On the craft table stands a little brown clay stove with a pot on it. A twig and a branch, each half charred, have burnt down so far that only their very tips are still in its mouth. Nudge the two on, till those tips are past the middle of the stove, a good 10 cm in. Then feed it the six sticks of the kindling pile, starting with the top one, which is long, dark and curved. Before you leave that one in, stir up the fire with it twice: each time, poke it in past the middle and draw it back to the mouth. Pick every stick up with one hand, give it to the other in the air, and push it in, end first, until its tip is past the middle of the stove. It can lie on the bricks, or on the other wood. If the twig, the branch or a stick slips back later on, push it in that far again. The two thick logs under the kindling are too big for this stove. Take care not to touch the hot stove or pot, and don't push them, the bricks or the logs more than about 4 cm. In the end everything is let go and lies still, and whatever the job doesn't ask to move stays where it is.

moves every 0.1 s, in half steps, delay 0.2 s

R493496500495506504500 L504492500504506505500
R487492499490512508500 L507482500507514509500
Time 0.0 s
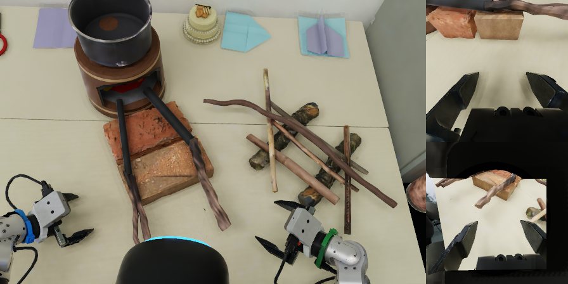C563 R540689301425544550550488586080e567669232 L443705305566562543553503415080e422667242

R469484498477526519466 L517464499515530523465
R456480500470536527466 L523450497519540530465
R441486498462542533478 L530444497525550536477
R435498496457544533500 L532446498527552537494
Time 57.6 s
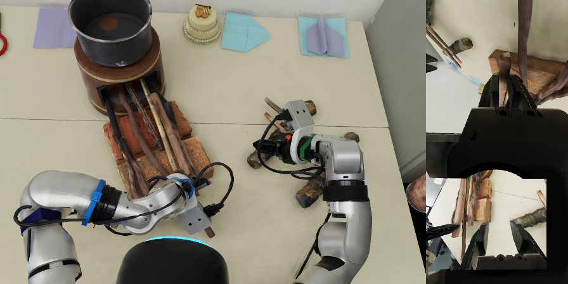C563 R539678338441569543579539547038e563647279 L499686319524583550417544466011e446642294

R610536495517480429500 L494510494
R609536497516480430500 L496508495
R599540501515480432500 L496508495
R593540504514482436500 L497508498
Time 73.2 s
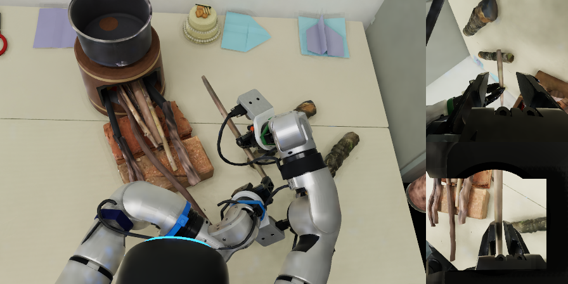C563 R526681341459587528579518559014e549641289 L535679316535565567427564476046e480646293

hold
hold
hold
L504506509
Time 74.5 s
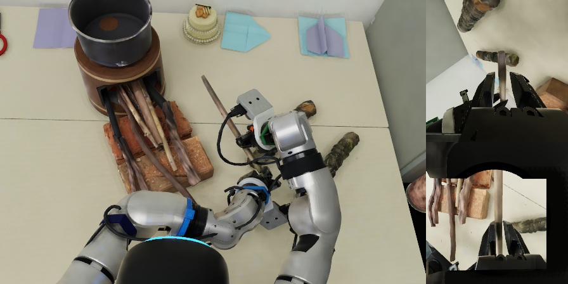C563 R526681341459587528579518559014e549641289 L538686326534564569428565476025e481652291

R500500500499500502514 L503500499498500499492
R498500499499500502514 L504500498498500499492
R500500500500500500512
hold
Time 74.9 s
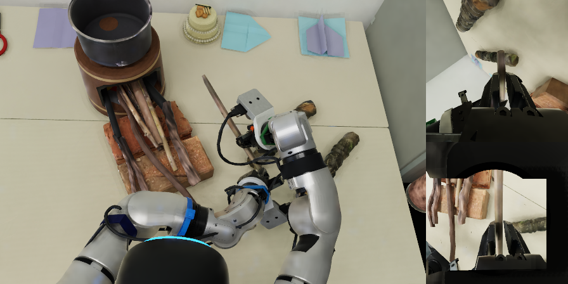C563 R526681341459587528579518559020e549641289 L538687326534564569428565475010e481652290

hold
hold
hold
hold
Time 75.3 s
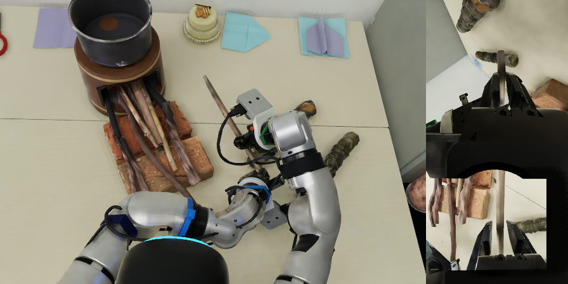C563 R526681341459587528579518559026e550641289 L538687326534565568428565475010e480651291

L497500501
R508486495502500501510 L479504492495502504492
R513474489502500501510 L458506484489502507492
R527464470510494506540 L420510462479504516492
R535462453516490512540 L396512443471506522492
R542474432533482519531 L375508428464508525492
R534486418543474525512e608534373 L371504419462510524492
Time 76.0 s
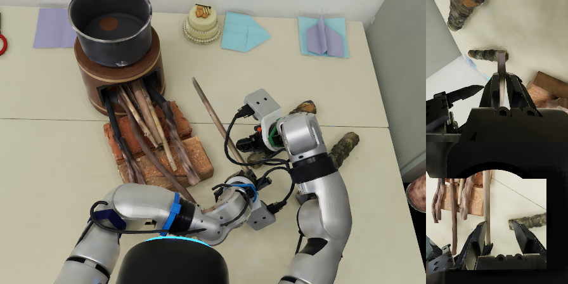C563 R531678338458585531578517560058e555641285 L528687324530572563425558469010e473650294

R535486414554470527500e596522345 L376500427464510525492
R525476419559468530500 L386496437466512522492
R521472424562468532500 L419498457474510517492
R531462428567470533500 L448500469479508511492
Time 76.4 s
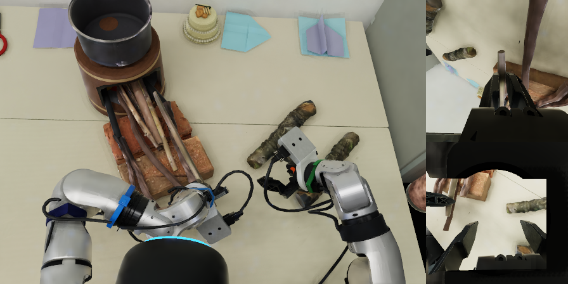C563 R543681322446574541571513570079e573646263 L505687314519586547417540461010e456644296

R533454436571470530500 L482502480488506505492e484480495
R543452444573472527500 L489504491494502503492e492480498
R543466458560480517500 L495506492
R539486462542486508500 L494508494
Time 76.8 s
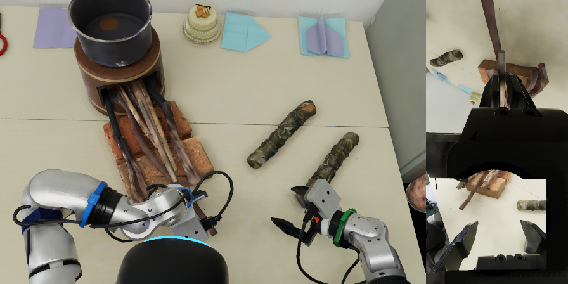C563 R548682306426547549557504582079e577647241 L497686310516591537414531461010e447641295

R522498474518492501500 L495504497
R514502485505498499500 L497504498
R507504492 L497502498
R508504495 Le500490500
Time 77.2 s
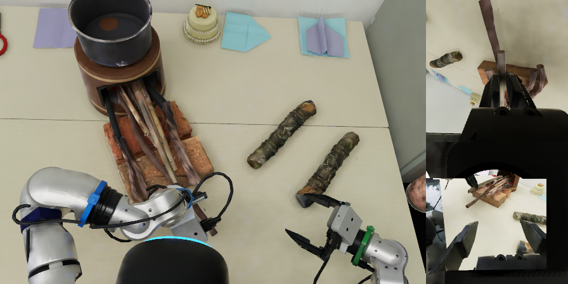C563 R552679302419529551550488586079e575654235 L496687309516592536413530461010e447639295

R506504494
R506504494
R505502496
hold
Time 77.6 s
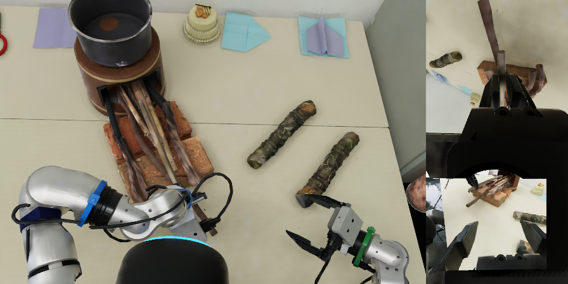C563 R553679301420530551550488586079e575654235 L496687309515592536413530461009e447638295

hold
hold
hold
hold
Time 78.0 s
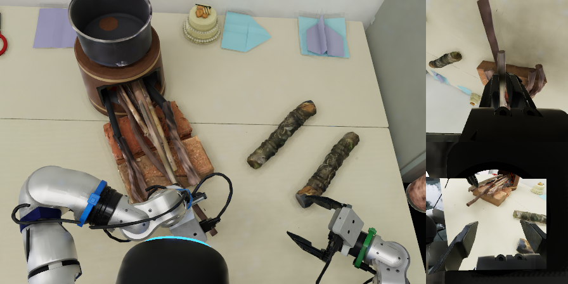C563 R553679301420530552550488586079e575654235 L496687309515592536413530461009e447638295

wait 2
L495498513
L489496526499498502492
L476496556500496504492
L469494577
L457496593
L453498595
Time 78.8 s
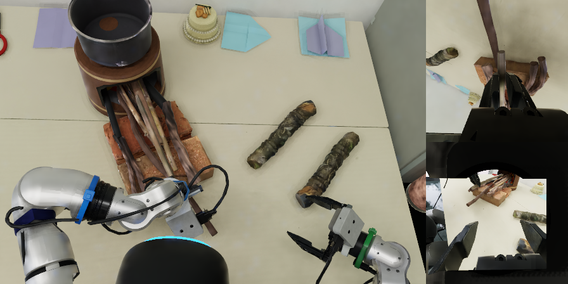C563 R553679301420530552550488585079e575654235 L493687314513592536413528459009e444637294

L453498595
L451498594
L457500584
L461500574
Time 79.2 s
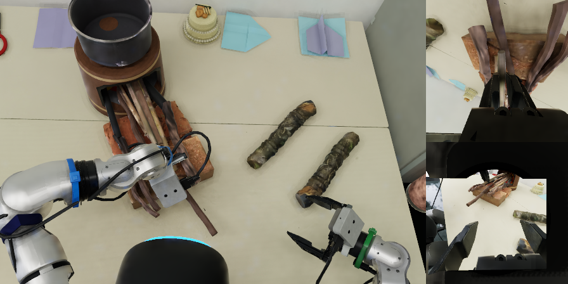C563 R553679301420530552550488585079e575654235 L484687331512592536413527459009e440636292

L476508549
L482512534
L493508517499500497492
L495506509
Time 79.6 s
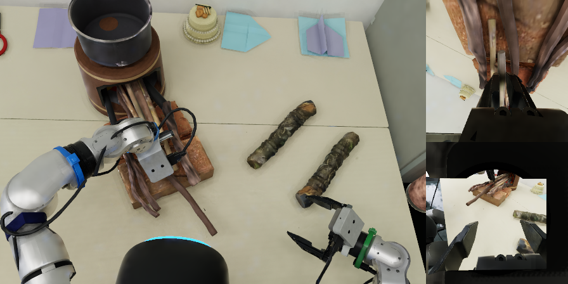C563 R553679301420530552550488585079e575654235 L479688341513593536413527459009e441637292

L498502503499500497516
L499500502501498498516
L499500502500498500513
hold
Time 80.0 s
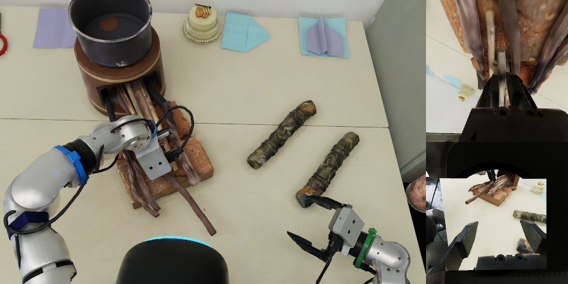C563 R553679301420530552550488585079e575654235 L478690343514593535413528460016e442638293

hold
hold
hold
L502494501
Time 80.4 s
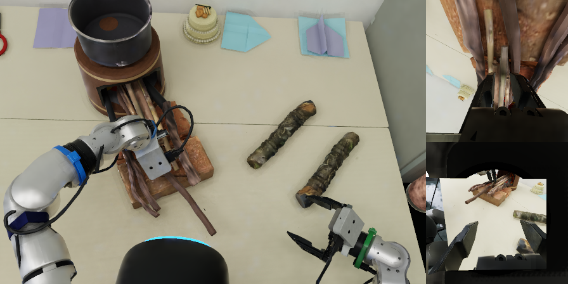C563 R553679301420530552550488585079e575654235 L477690343514593535413528459024e442638293

L501490498
L498466492
L496444486
L483424469502502497540
L473420456500502496540
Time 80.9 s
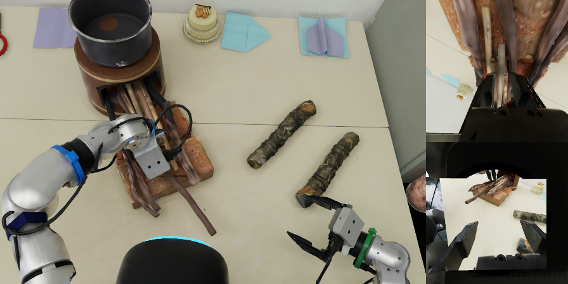C563 R553679301420530552550488585079e575654235 L476687343512593535413527458024e441636292

L462430443499502497540
L459440439499504497524
L468458448499504497512
L481470461e470496468
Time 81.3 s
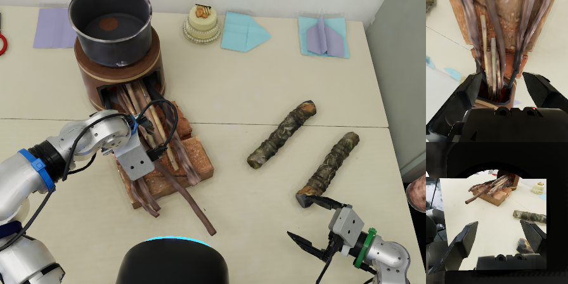C563 R553679301420530552550488585079e575654235 L469675336512593536414528457072e433630286

L498484480e487504487
L502490492
L504494498
hold
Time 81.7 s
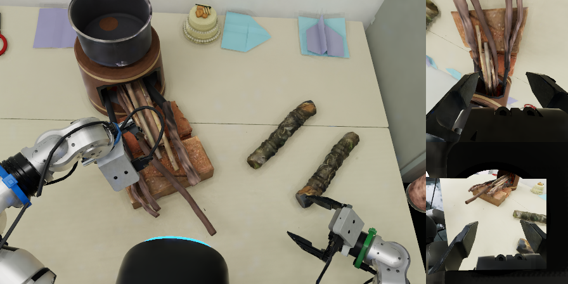C563 R553679301420530552550488585079e575654235 L465671330513593535413528458079e427629281

hold
hold
hold
hold
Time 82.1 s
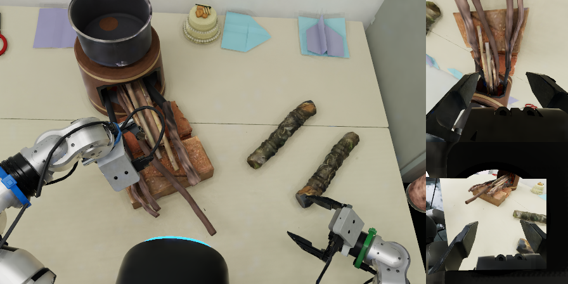C563 R553679301420530552550488585079e575654235 L465670330513592536413528459079e427629280

hold
hold
hold
hold
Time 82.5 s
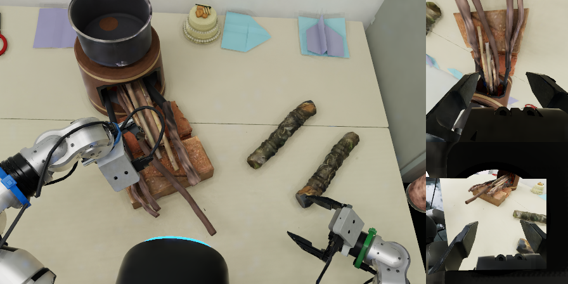C563 R553679301420530552550488585079e575654235 L465670330514592536413529459079e427629280

hold
hold
hold
hold
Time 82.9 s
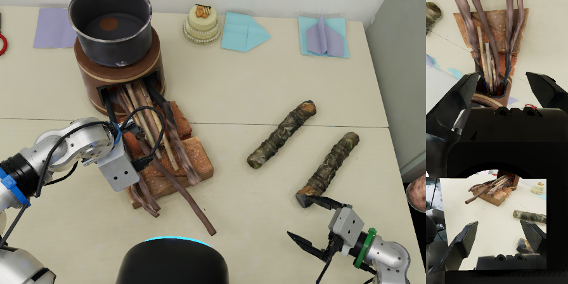C563 R553679301420530552550488585079e575654235 L465670330514592536413529459079e427629280

hold
hold
hold
hold
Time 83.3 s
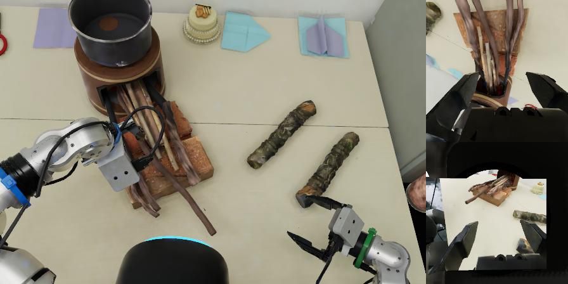C563 R553679301420530552550488585079e575654235 L465670330514592536413529459079e427629280

done
